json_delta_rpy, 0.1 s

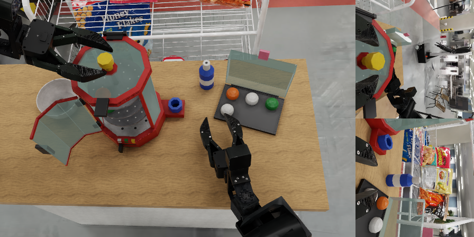R 527 -236 57, 95 20 -22, 20 -98 -1, 46. L 564 1 282, -11 -92 -37, -99 12 0, 56. Camera 151 -204 851, 43 8 -90, 1 -100 -9

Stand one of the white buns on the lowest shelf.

{"right": {"position": {"x": 3.8, "y": -8.4, "z": -3.2}, "rotation": {"roll": -0.1, "pitch": -0.1, "yaw": -0.2}, "grip": 0.53}}
